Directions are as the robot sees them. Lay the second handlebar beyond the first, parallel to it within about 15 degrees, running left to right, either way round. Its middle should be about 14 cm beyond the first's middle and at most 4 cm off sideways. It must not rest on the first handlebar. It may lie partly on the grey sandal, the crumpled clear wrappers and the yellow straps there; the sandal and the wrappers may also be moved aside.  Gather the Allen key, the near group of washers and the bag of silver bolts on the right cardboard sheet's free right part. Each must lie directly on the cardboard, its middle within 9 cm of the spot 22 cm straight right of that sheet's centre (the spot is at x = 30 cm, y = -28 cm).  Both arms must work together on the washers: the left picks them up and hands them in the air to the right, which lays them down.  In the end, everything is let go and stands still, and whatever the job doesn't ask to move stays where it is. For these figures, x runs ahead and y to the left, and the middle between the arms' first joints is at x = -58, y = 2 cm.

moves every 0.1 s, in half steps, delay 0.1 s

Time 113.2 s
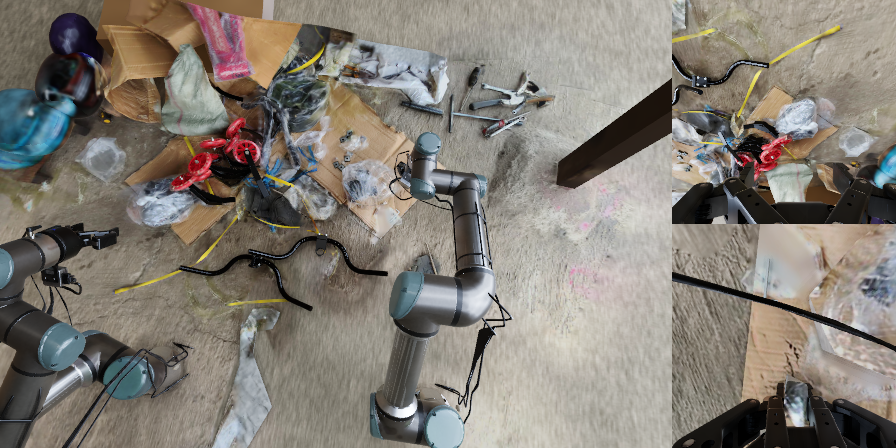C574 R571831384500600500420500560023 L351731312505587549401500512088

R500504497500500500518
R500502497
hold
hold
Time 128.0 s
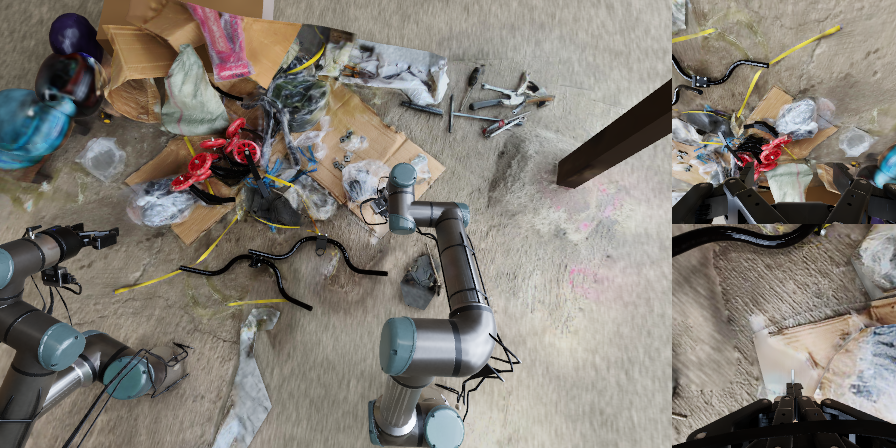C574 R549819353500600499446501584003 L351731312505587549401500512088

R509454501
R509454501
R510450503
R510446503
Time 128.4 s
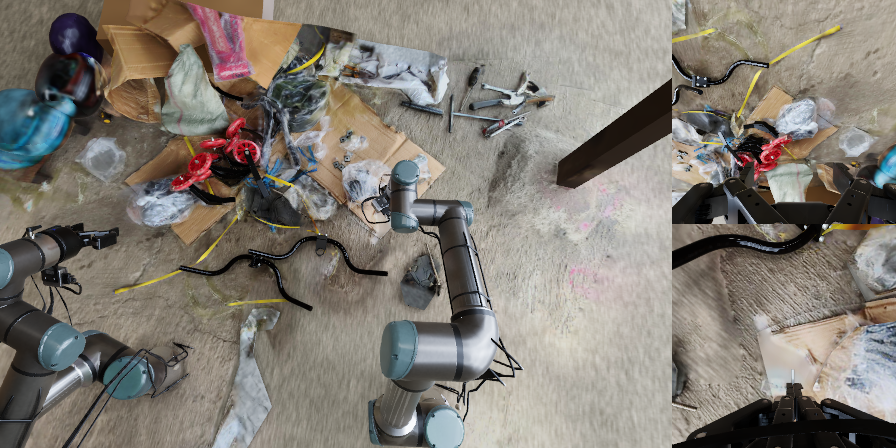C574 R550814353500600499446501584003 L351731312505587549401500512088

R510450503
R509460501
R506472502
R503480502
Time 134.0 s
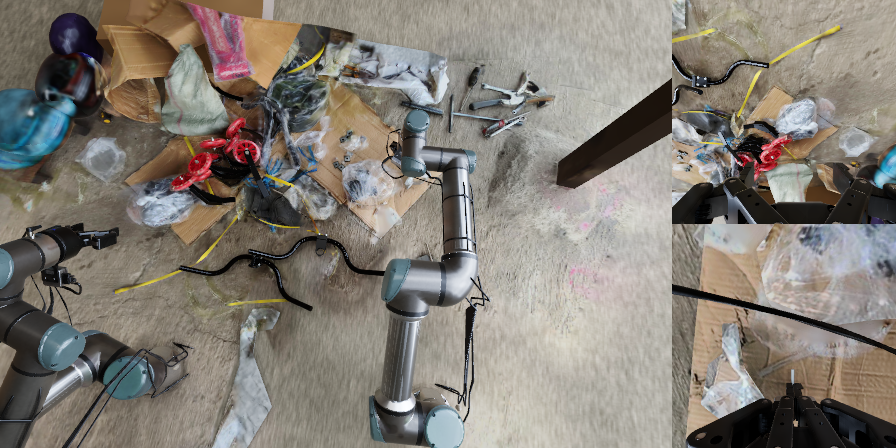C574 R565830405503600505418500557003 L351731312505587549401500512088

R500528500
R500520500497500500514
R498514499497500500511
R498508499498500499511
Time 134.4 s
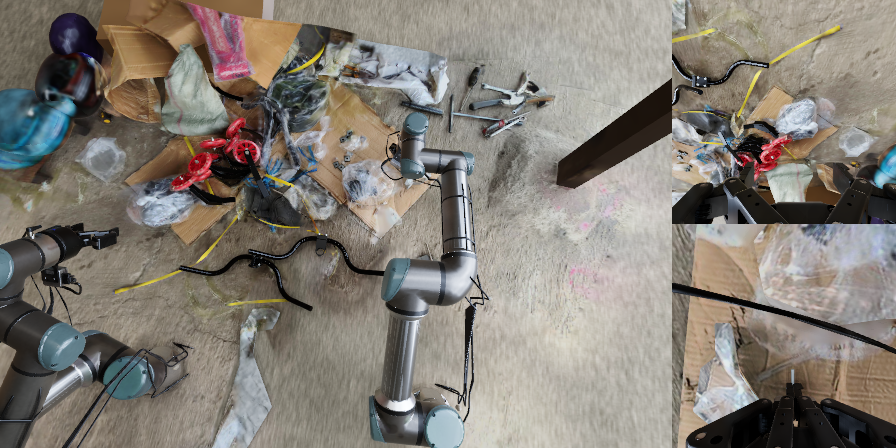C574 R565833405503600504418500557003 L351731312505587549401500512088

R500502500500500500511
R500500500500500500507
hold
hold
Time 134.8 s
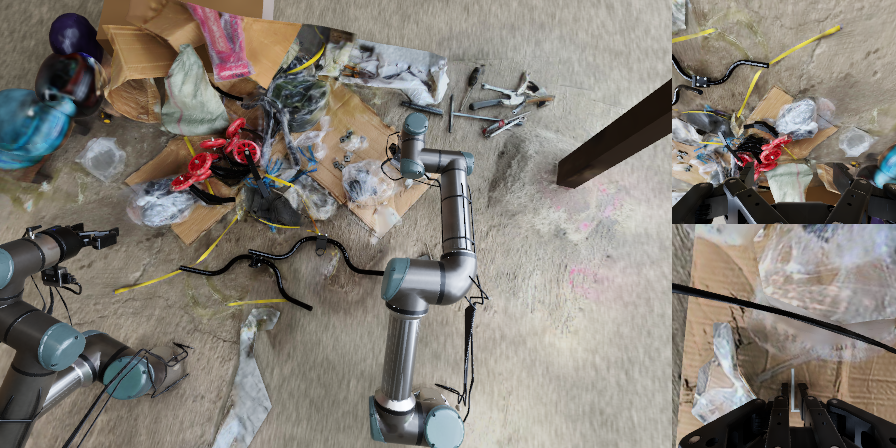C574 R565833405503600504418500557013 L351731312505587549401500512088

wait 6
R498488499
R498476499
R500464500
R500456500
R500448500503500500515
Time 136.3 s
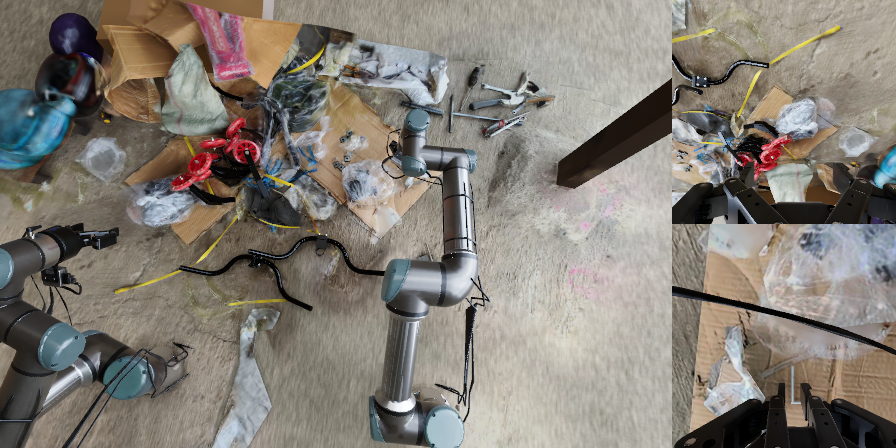C574 R565826404503600504418500557029 L351731312505587549401500512088

R498444496
R499444494500500500512
R499442494503500500512
R499442492503500500512
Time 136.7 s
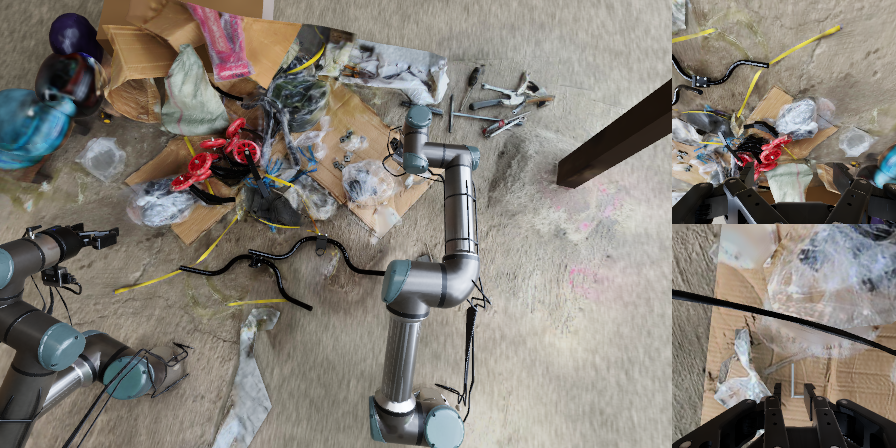C574 R565820404503600503418501557029 L351731312505587549401500512088

R499452494503500500512
R499466494501500498506
R500480497
R498486499
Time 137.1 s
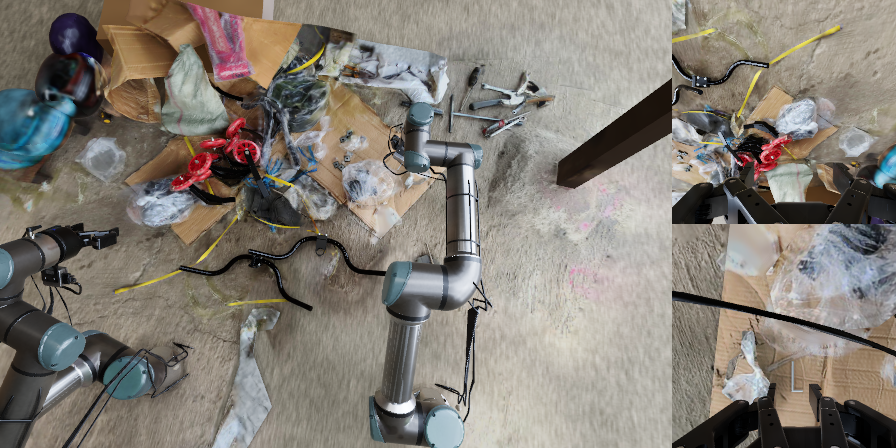C574 R564816403503600504418500557041 L351731312505587549401500512088

R500490500
R499490502
R499490502
R500490503
R500492503
R500492503
R502492501
R502492501
R502492501
R502492501
R502492501
R502494501
R500494500
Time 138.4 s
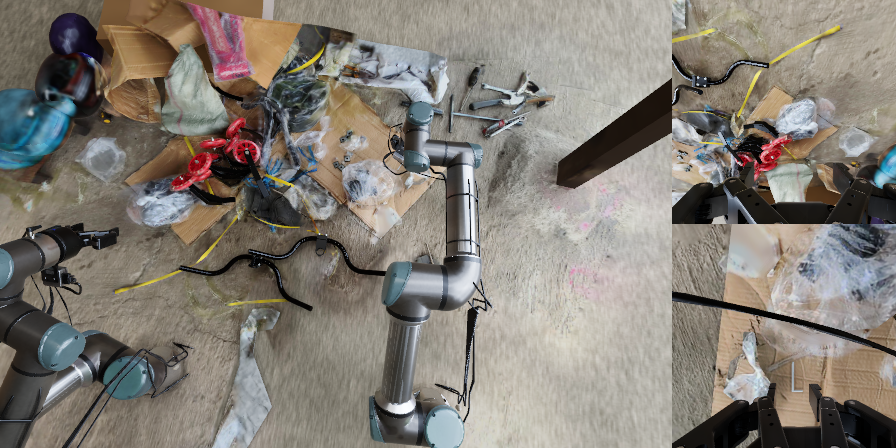C574 R564815403503600504418501557041 L351731312505587549401500512088

R500496500
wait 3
L502498504
L513492516498498499500
L526484536497496498500
L545474561495494497500
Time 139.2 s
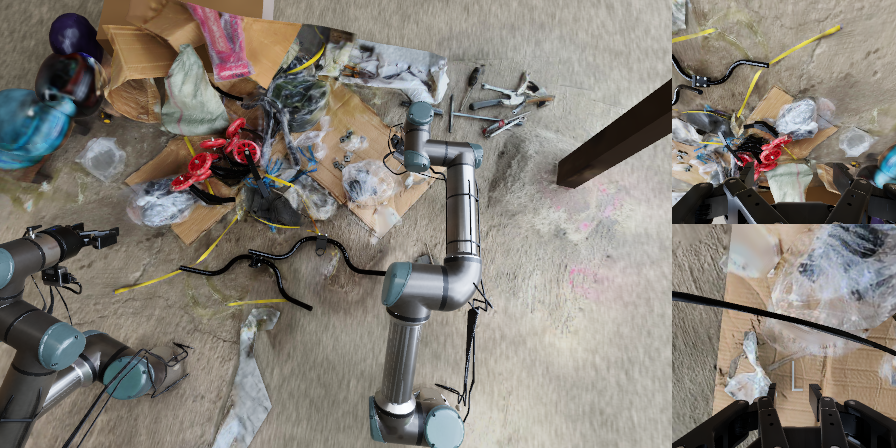C574 R564814403504600504418501557041 L352731313505587549401500511088

L567466589493490495500
L589460617493488495500
L613460644492484494500
L639466670490482493500
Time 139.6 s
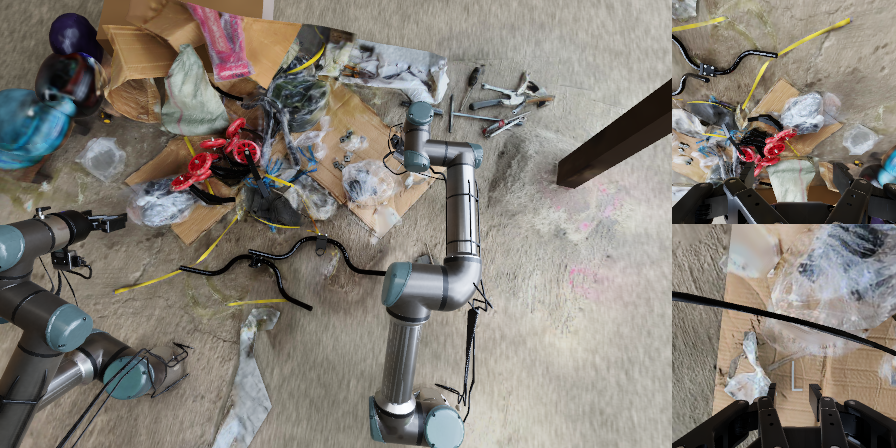C574 R564814403504600504418501557041 L360727324505588547400502507088

L666478692489478492500
L635488652492484494500
L654504663492482494500
L676522674490480493500
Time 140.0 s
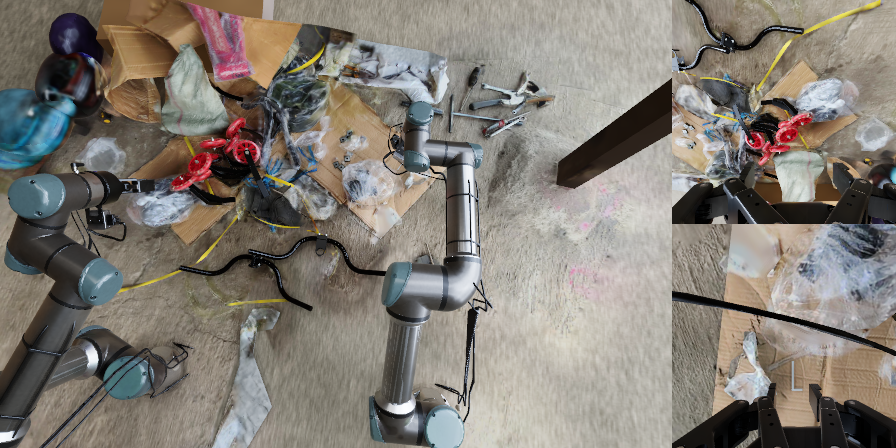C574 R564814403504600504418501557041 L376724343504590544400505500088

L644524639492484494500
L674544658492480494500
L701570670492478494500
L665562637493482495500
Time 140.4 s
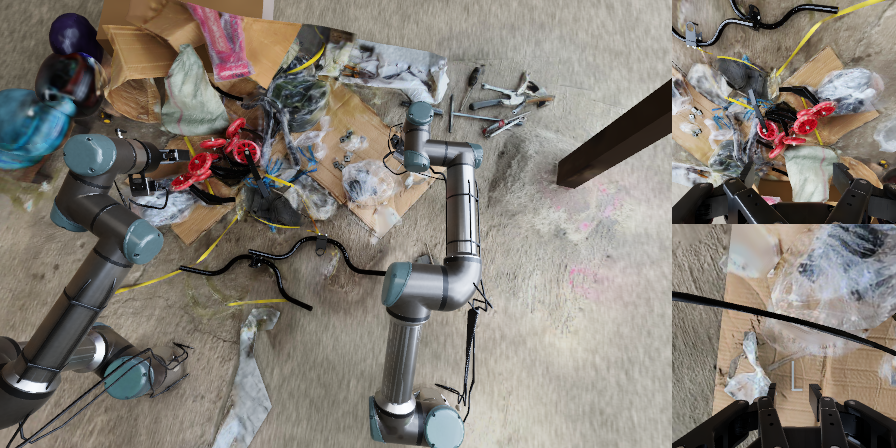C574 R564814403504600504418501557041 L398727364503591540401507491088

L696588649492480494500
L718618653491478496500
L678602622492482497500
L703634625492480497500
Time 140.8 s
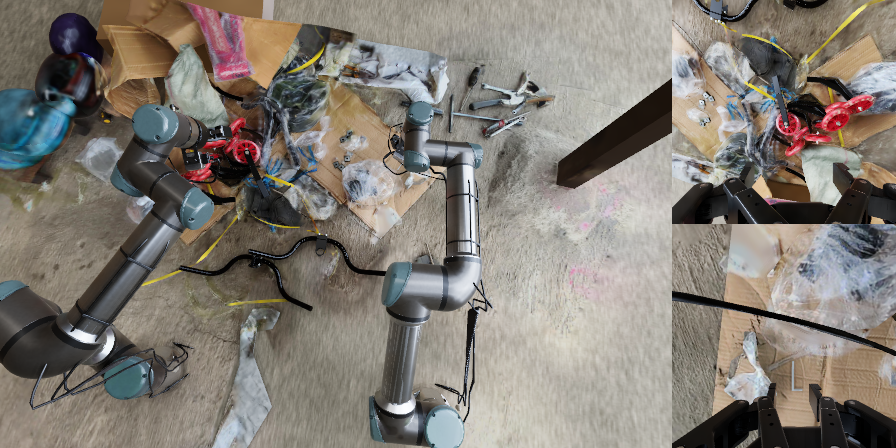C574 R564814403504600504418501557041 L422738382502593537402509482088

L648604588494486498500
L676638594494482498500
L700672595494480498500
L665646575496484499500
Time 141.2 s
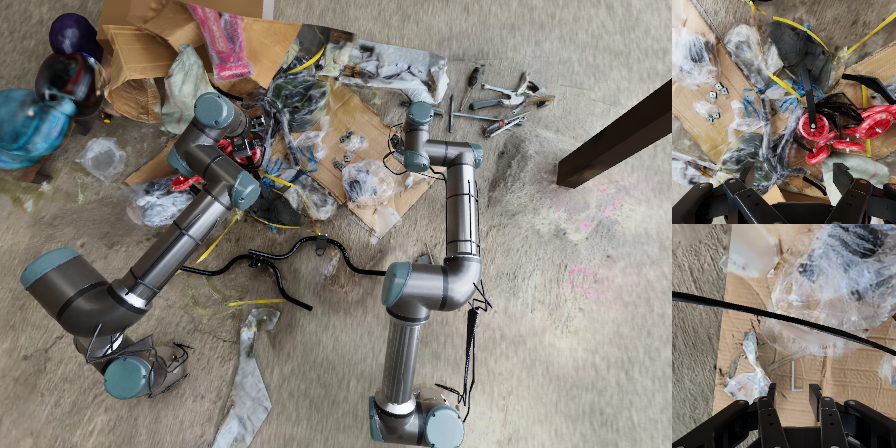C574 R564814403504600504418501557041 L442753394500594535404509475088

L684678572496482499500
L690702564496480499500
L651666546496484499500
L657688538496482499500
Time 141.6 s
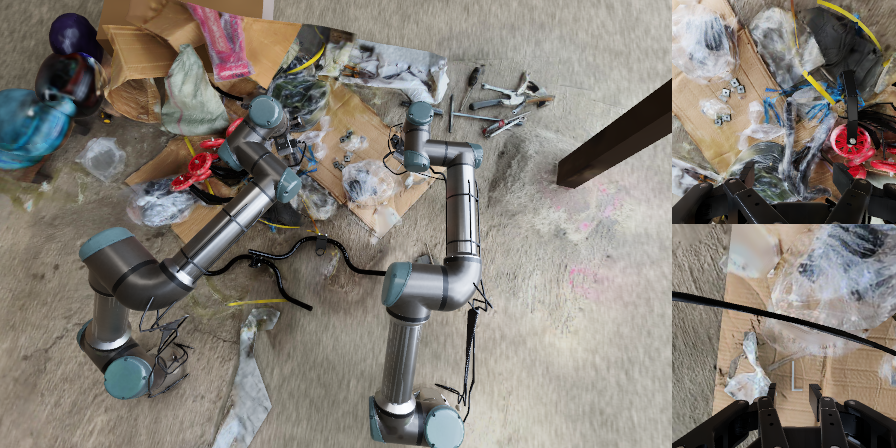C574 R564814403504600504418501557041 L464774403498594533406509467088

L654702529496482499500
L621662520496486499500
L621676513497484500500
L615678504497486500500
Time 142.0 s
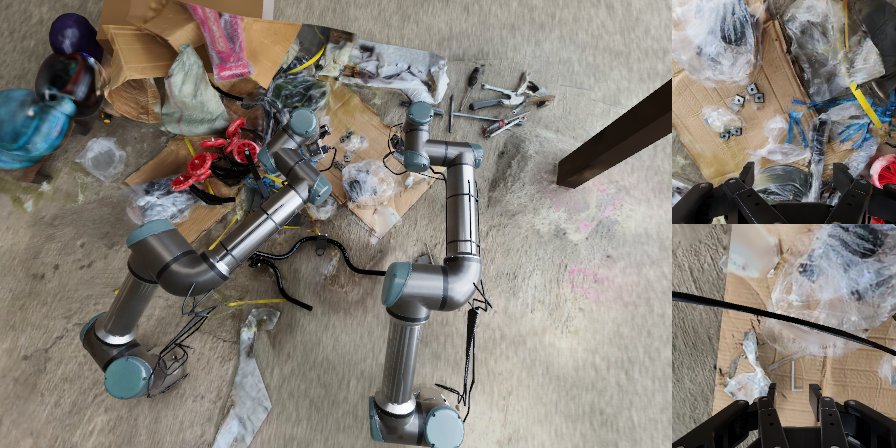C574 R564814403504600504418501557041 L481795407496595531408509461088

L610682497498486499500
L601672493498486499500
L583648490498488499500
L560612491500492500500
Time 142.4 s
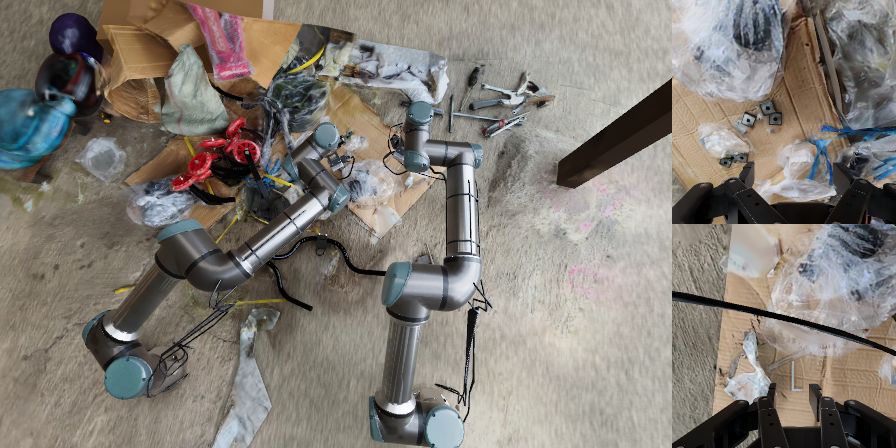C574 R564814403504600504418501557041 L494816406494595530411509456088

L537574492
L521544495
L511522498
L506512499
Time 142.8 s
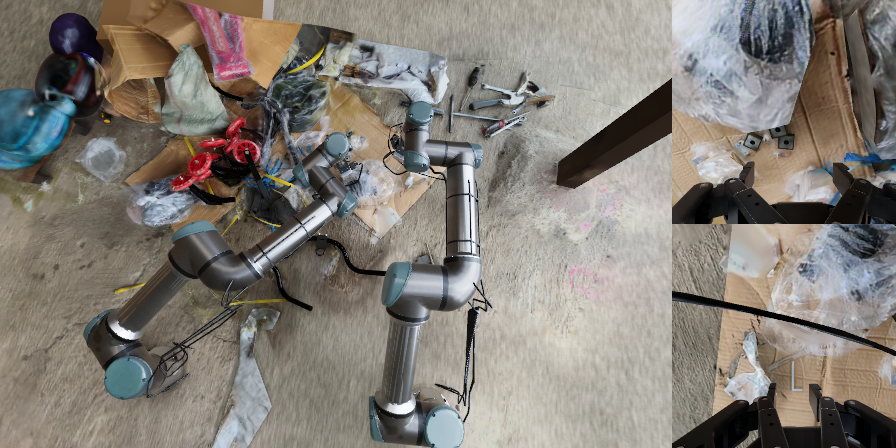C574 R564814403504600504418501557041 L498825406494595530412509454088

L503506500
L503504500
hold
hold
L503508502500500500488
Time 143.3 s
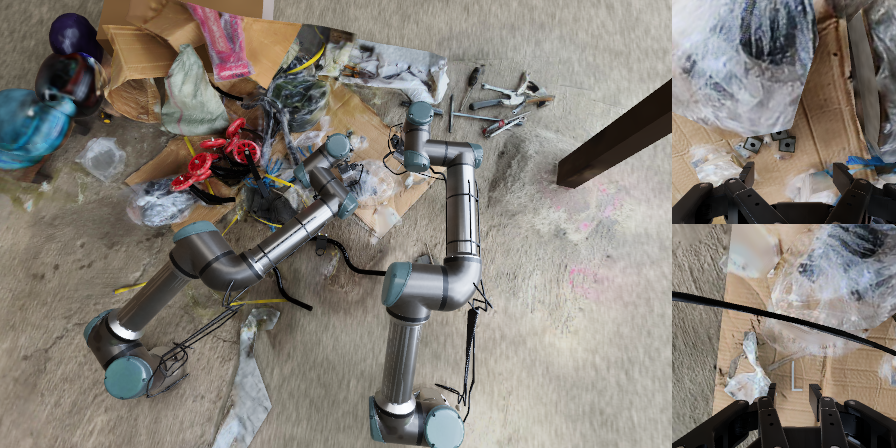C574 R564814403504600504418501557041 L498825406494595530412509454088

L505514503500500500488
L507518505500502500476
L507520505500502500476
L505518503500502500483
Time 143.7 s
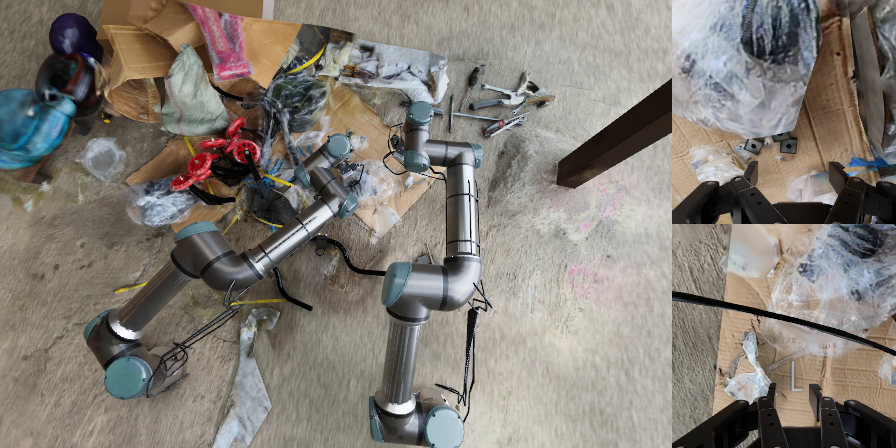C574 R564814403504600504418501557041 L499826406494595530412509454078

L505516503500502500476
L507516505500502500482
L507516505500502500487
L507516505500502500475
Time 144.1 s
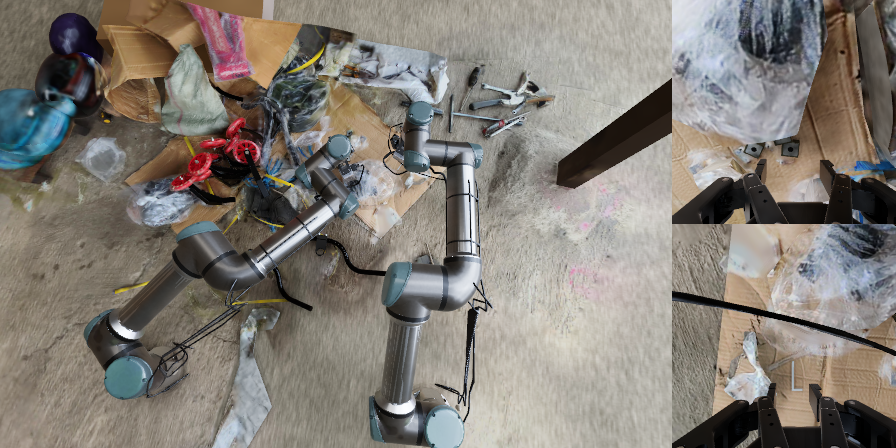C574 R564814403504600504418501557041 L499828406494595530411509455060

L505516503500502500482
L503514502497502500488
L503512502498502499488
L502512501500502500495
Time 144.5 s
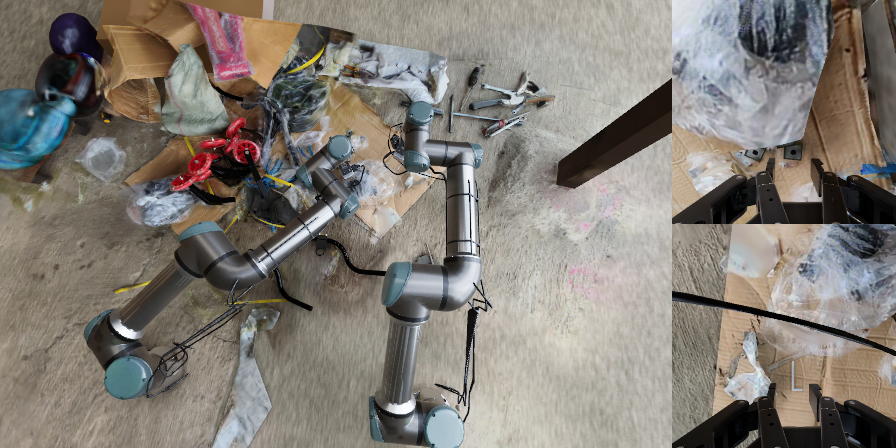C574 R564814403504600504418501557041 L500830407494595530411509455039

L502512501
L500512503
L499510502
L500510500
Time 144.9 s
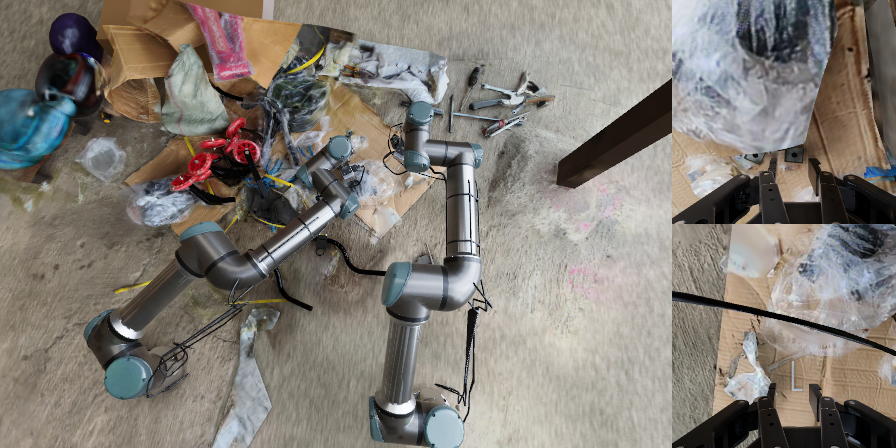C574 R564814403504600504418501557041 L500831407495595530411509456039

L498512499
L498512499
L500512500
L500510500
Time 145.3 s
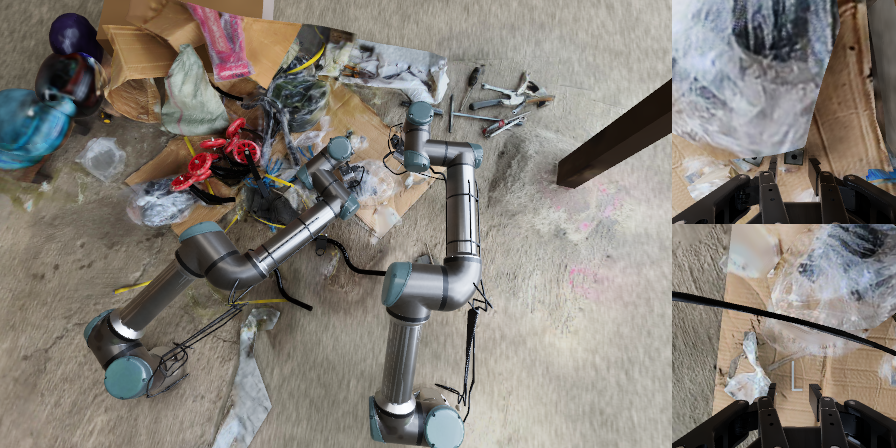C574 R564814403504600504418501557041 L500832407494595530411509456039

L500508500
L500510500
L498512499
L498510499
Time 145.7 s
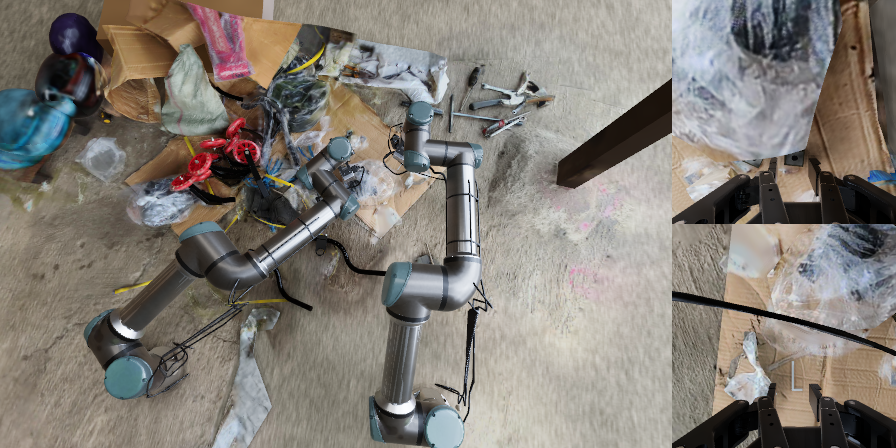C574 R564814403504600504418501557041 L500833407495595531411509456039

L498508499
L500506500
hold
hold
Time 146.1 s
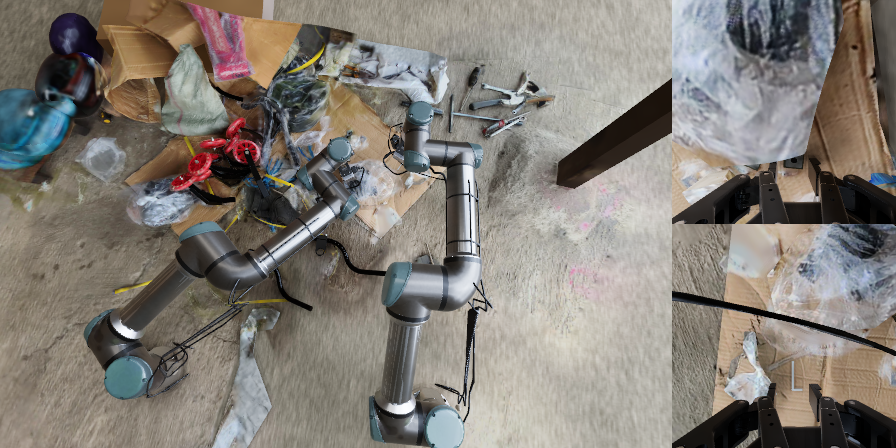C574 R564814403504600504418501557041 L500834407495595530411509456039

hold
hold
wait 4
L500500500500500500461
L500500500500500500461
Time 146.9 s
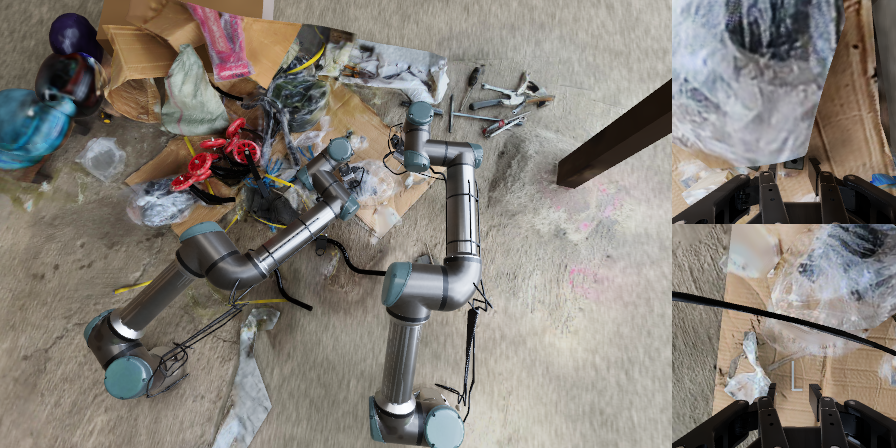C574 R564814403504600504418501557041 L500834407494595530411509456039

L500500500500500500461
hold
L500500500498500499471
L500500500498500499477
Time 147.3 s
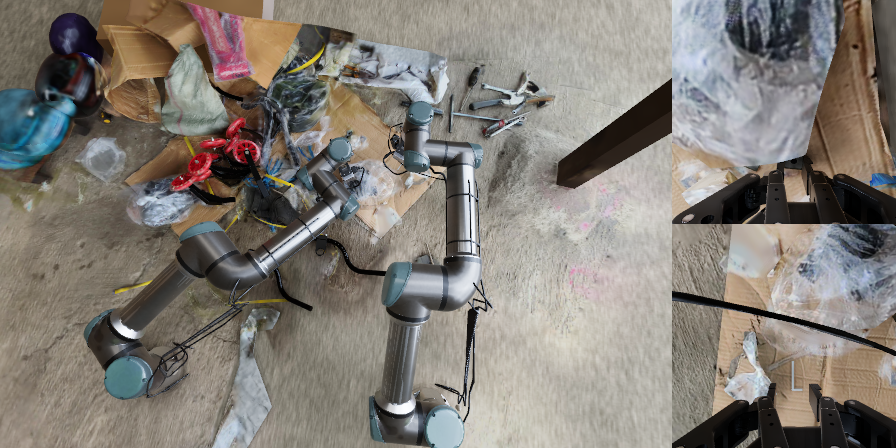C574 R564814403504600504418501557041 L500834407494595530411509456023

L500500500498500499477
L498500499500498500477
hold
hold
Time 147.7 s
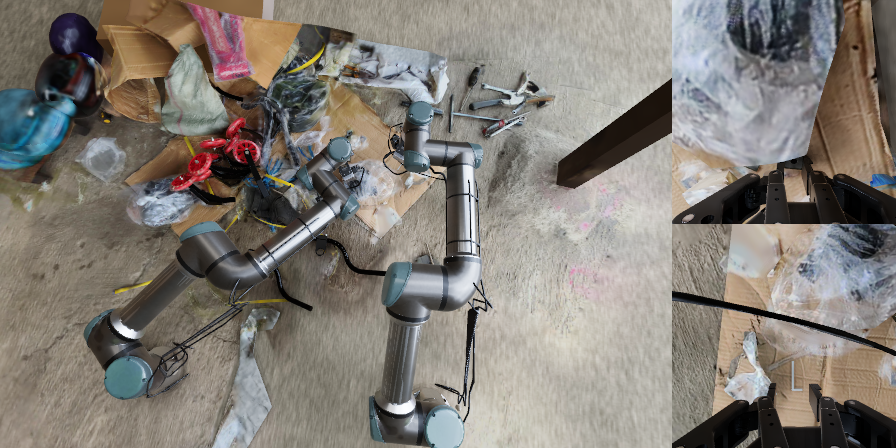C574 R564814403504600504418501557041 L500834407495595530411509456023

hold
hold
L498488499
L497476498
L497464498
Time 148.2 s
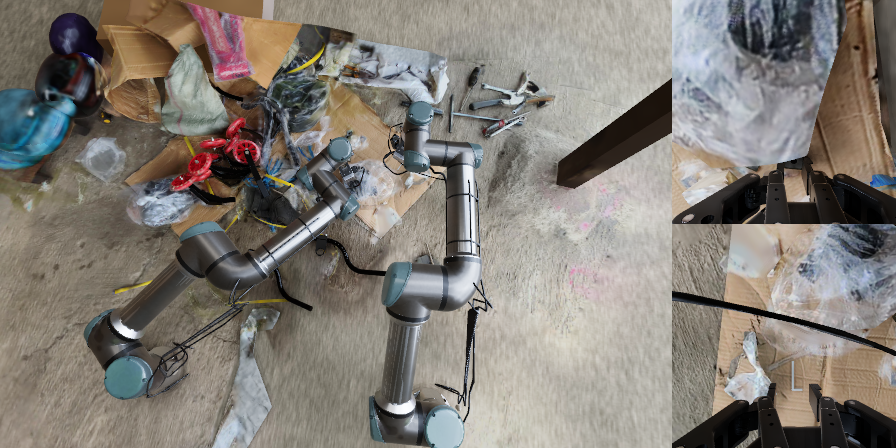C574 R564814403504600504418501557041 L500834407494595530411509455023

L498452496
L500450497
L500448497
L500446497
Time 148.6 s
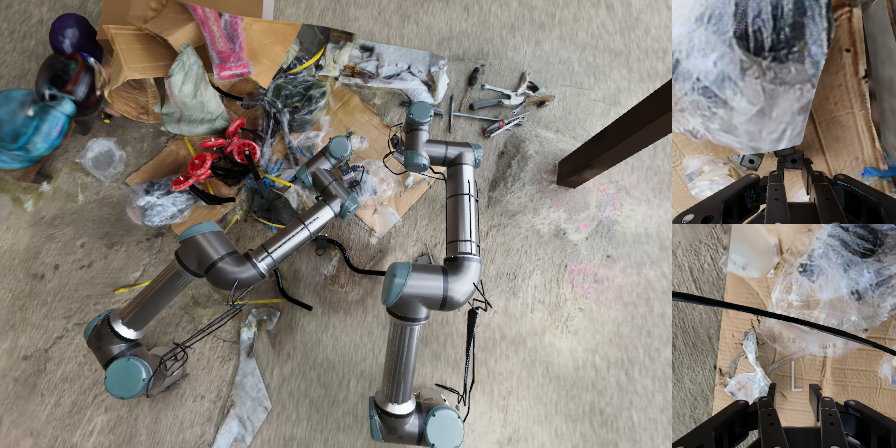C574 R564814403504600504418501557041 L500830407494595530411508455023

L498444496
L498442496
L498440496
L498440496
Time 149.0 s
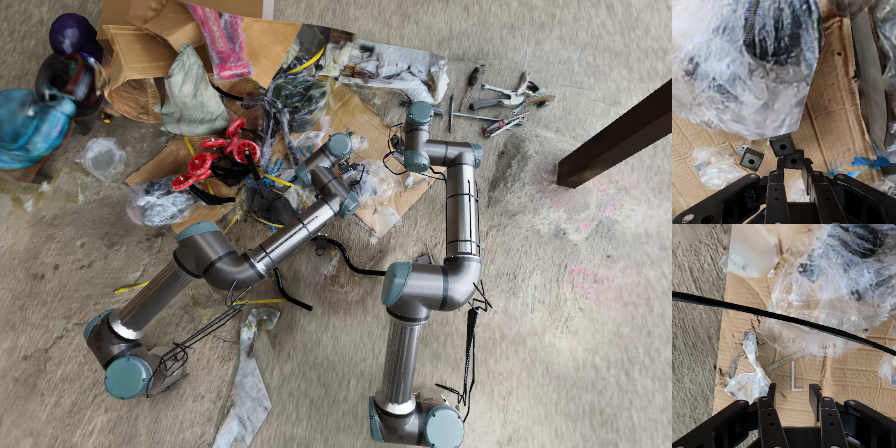C574 R564814403504600504418501557041 L499824406494595530411508455023

L498442496
L498442496
L497442498
L497440498
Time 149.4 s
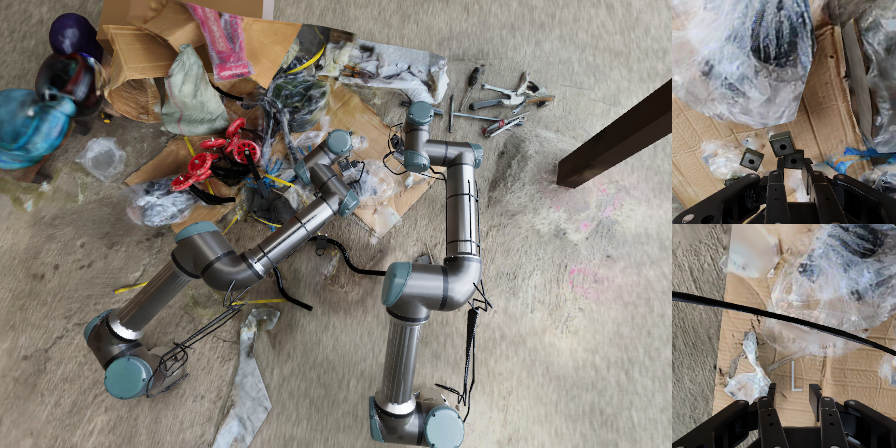C574 R564814403504600504418501557041 L499819406494595530411508455023

L497442498
L498454499
L500466500
L500476500
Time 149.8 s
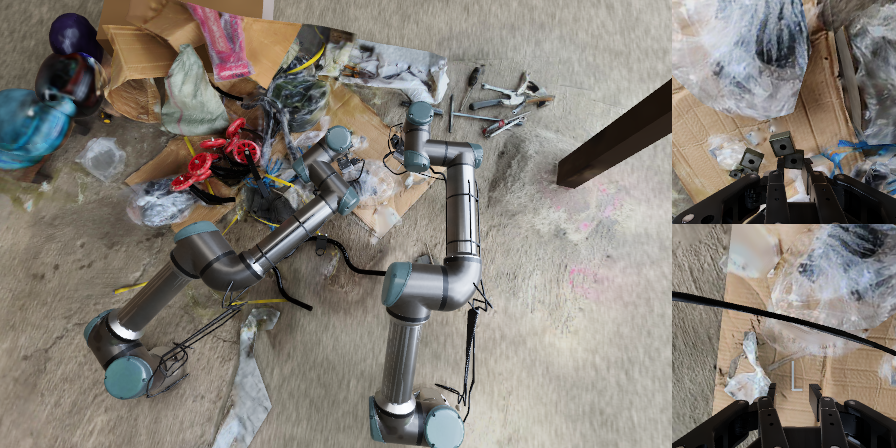C574 R564814403504600504418501557041 L499813405494595530411508455023

L500484500
L500490500
L500492500
L500492500
L500492500
L500492500
L500492500
L500492500
L500494500
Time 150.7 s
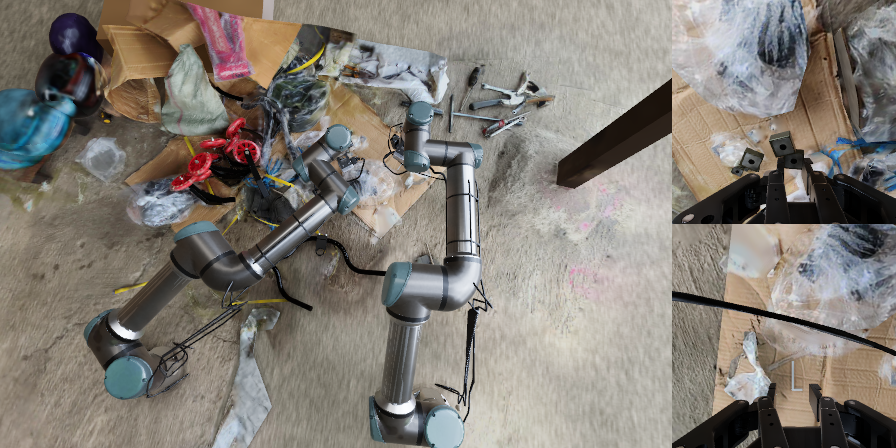C574 R564814403504600504418501557041 L499812405494595530411509455023

L500494500
hold
hold
hold
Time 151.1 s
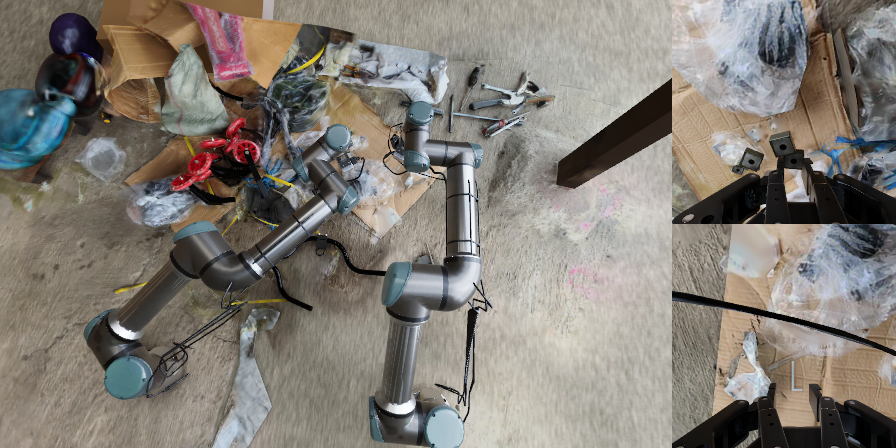C574 R564814403504600504418501557041 L499811405494595530411509455023

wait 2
L508496499502502501490
L527484497508508499490
L551466490518514498490
L574450482530520496490
L590430471539524493490
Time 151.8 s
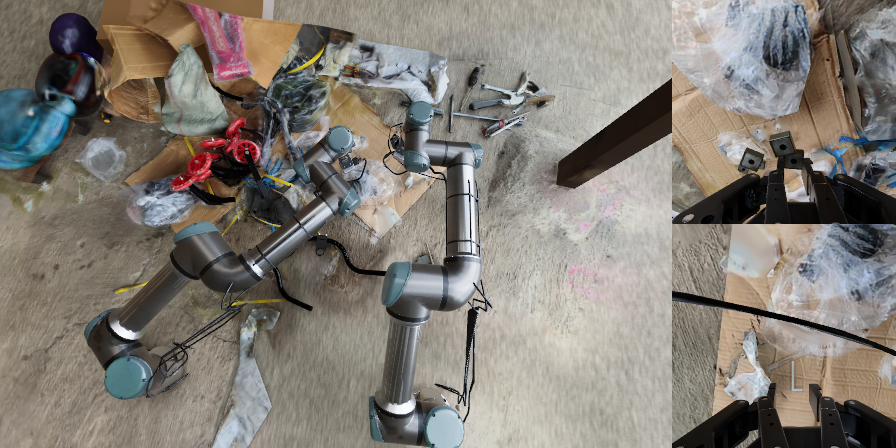C574 R564814403504600504418501557041 L503809405496594535410511459023

L595418457545526492490
L589414448546526494490
L573418446542522493490
L552434454533518494490
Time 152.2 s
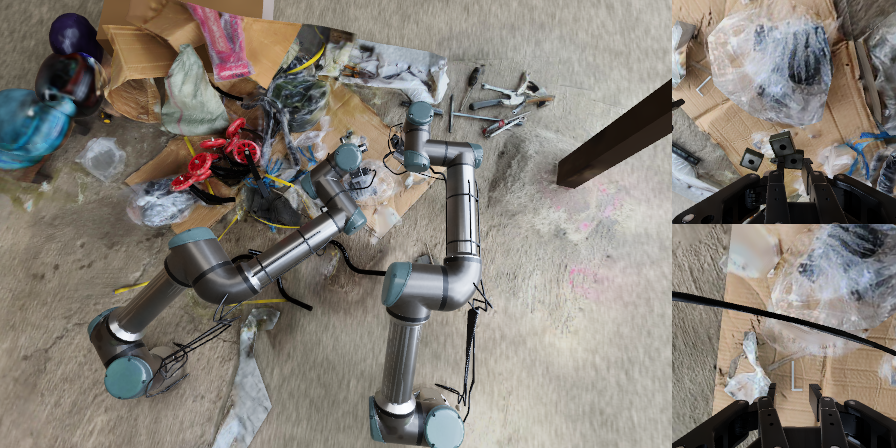C574 R564814403504600504418501557041 L514799400503586551406520472023

L533456467522512496490
L518474478514506498490
L508488489508504499490
L505494493
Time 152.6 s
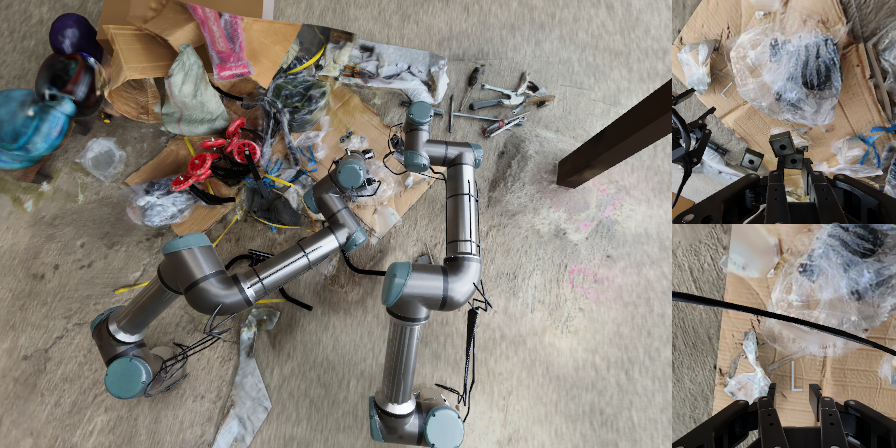C574 R564814403504600504418501557041 L518794396507580559405524478023

hold
hold
hold
hold
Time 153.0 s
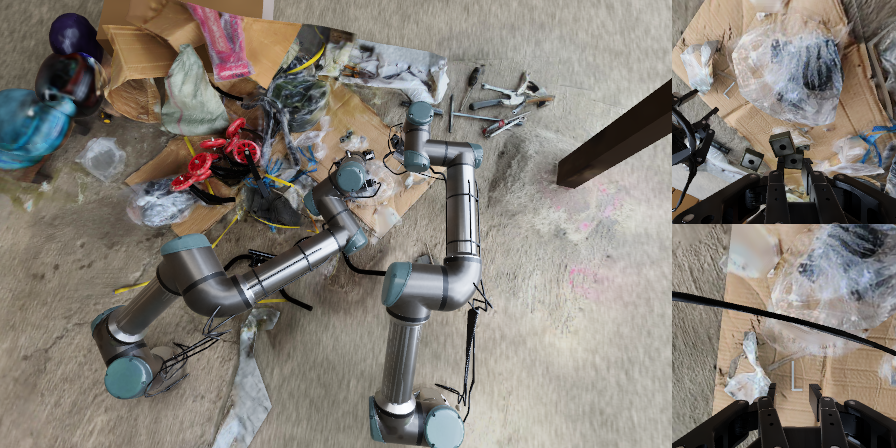C574 R564814403504600504418501557041 L518793396508580560405525479023

hold
R497500500500502503500
R487496501503510510500
R473492500507524522500
R457484501508540533500
R441468500512556545500
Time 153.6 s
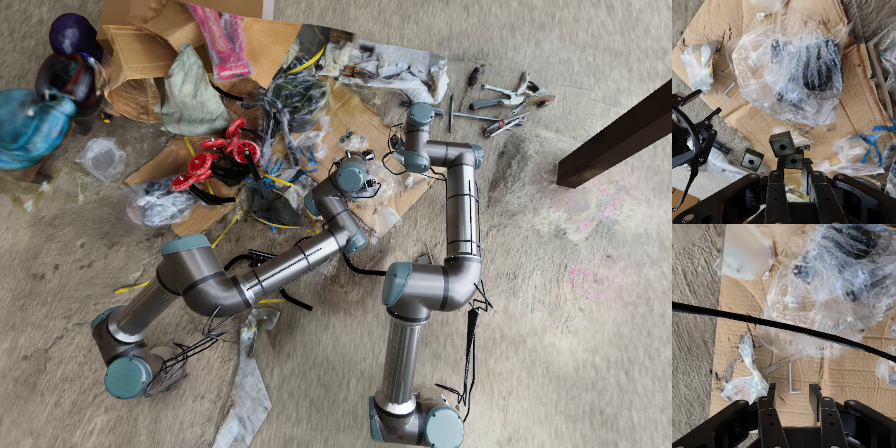C574 R562815403499600505421496562041 L518793396508580560405525479023

R425456498511568557500
R416442494508578567500
R408426488505582575500
R407412483501582582500
